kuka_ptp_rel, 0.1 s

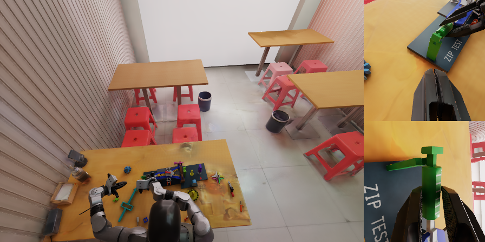R joints -76 12 58 32 -6 55 15, 351 167 81, 64 46 -61, 72 -8 69, 18. L joints -39 81 -35 45 -61 -1 -80, 306 288 131, 50 -71 -50, -78 -62 10, 0. Camera -74 -67 1085, 67 -2 -74, -6 -100 -3

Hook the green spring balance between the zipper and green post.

R: PTP_REL {A1 -0.85, A2 0.67, A3 0.44, A4 1.45, A5 -0.02, A6 0.13, A7 0.54}
R: GRIP(2.8)
